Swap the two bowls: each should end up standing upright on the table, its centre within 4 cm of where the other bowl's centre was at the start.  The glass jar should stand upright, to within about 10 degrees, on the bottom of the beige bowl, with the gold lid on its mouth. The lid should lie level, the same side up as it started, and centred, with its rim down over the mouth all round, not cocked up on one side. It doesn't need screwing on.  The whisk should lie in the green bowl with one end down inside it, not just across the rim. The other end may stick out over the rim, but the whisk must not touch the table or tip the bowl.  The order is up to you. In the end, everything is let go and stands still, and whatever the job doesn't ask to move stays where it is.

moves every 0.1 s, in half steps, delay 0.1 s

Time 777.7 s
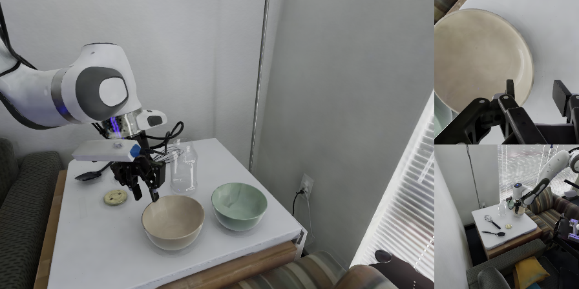C527 R463601368520598491407522531045e410464290

R491500493
R491498493
R491498493
R491498493
R489498493
R489500493
R489498493
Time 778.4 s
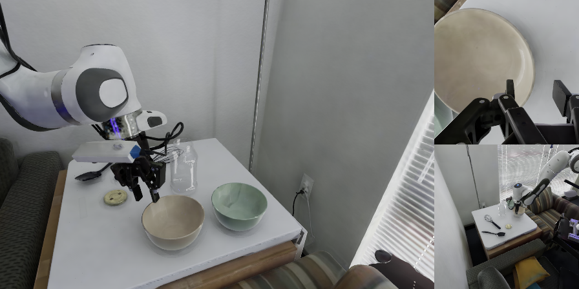C527 R463602368521597491408522531045e410464291

R492496495
R492494495
R492494495
R493504492
R493514490
R497528488
R499540488
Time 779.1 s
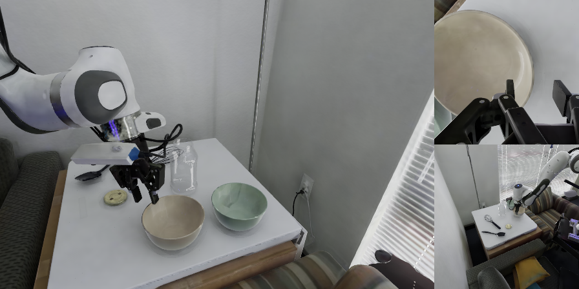C527 R463603367521597491408523531045e410465291

R501542490
R501540492
R502526496502498498460
R500512500502498498460
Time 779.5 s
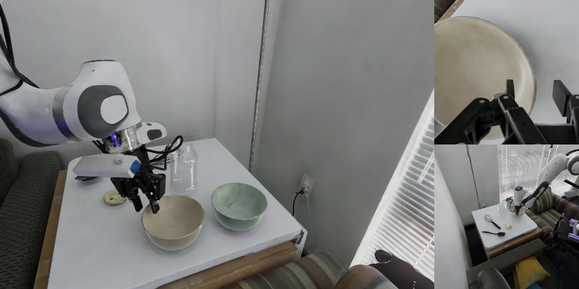C527 R464609365521597491408523531042e411467292

R500502504502498498460
R498498506502500498468
R498498506502500498478
R498498504502500498488
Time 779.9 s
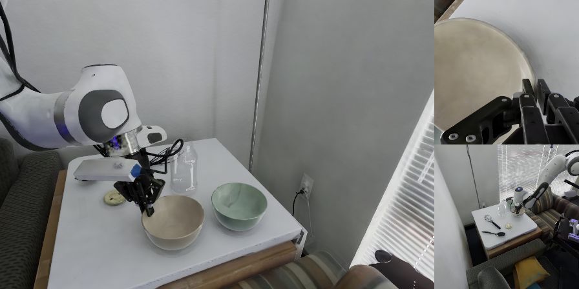C527 R464610366521597491408523530006e411468293

R498500502502500498494
R496500502502500498494
R498500502502500498494
hold
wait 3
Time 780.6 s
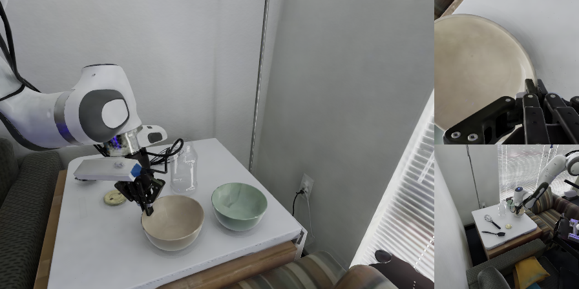C527 R464610366521597491408523531005e411468293

R496486502
R496472500
R484440503
R470408506
